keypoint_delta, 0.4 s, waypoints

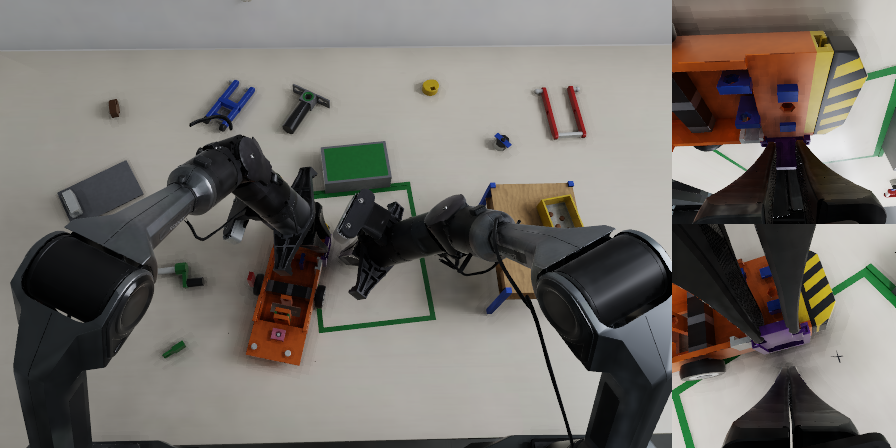R 20 830 313, -59 80 12, 39 15 91, 0. L -24 796 325, 47 88 -11, 21 1 98, 17. Camera 850, 0 91 41, 100 0 0

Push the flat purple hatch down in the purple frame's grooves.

R500500500 L499504495502497484509498516
